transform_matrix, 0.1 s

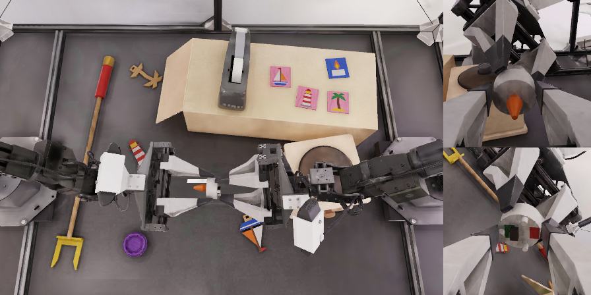R -50 -15 219, -1 98 -20, 64 16 75, 36. L -52 23 220, -5 -100 5, -100 5 -2, 35. Camera -161 4 795, 30 -1 -95, 0 -100 1
right matrix: -0.765 0.644 -0.010 -0.050 0.121 0.159 0.980 -0.015 0.633 0.748 -0.200 0.219; gripper: 0.036
left matrix: -0.018 -0.999 -0.048 -0.052 0.054 0.047 -0.997 0.023 0.998 -0.020 0.054 0.220; gripper: 0.035

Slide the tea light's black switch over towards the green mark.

right matrix: -0.757 0.653 -0.004 -0.048 0.119 0.144 0.983 -0.038 0.642 0.743 -0.186 0.229; gripper: 0.038
left matrix: -0.088 -0.987 -0.137 -0.067 -0.218 0.153 -0.964 0.046 0.972 -0.055 -0.228 0.193; gripper: 0.020
